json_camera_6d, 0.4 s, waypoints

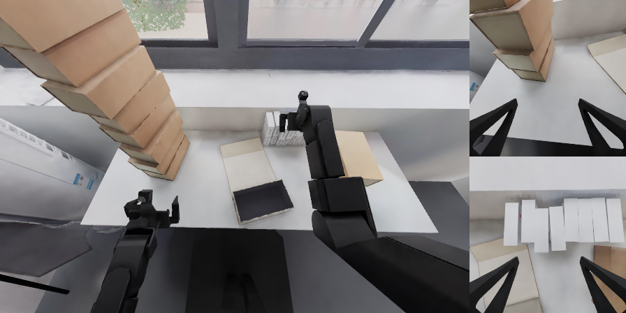R 241 -125 610, 0 -1 100, 100 1 0, 99. L -250 144 498, -10 -43 90, 99 6 14, 99. Base. Camera 650, 0 -50 -86
{"right": {"position": [0.241, -0.125, 0.610], "rotation": [0.007, -1.000, -0.009, 1.000, 0.007, 0.001], "gripper": 0.099}, "left": {"position": [-0.250, 0.144, 0.498], "rotation": [0.116, -0.901, -0.417, 0.988, 0.061, 0.142], "gripper": 0.099}, "base": [0.000, 0.000, 0.000]}

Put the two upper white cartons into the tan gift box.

{"right": {"position": [0.241, -0.118, 0.609], "rotation": [0.004, -1.000, -0.007, 1.000, 0.004, 0.000], "gripper": 0.100}, "left": {"position": [-0.250, 0.143, 0.498], "rotation": [0.116, -0.901, -0.418, 0.988, 0.061, 0.142], "gripper": 0.099}, "base": [0.000, 0.000, 0.000]}
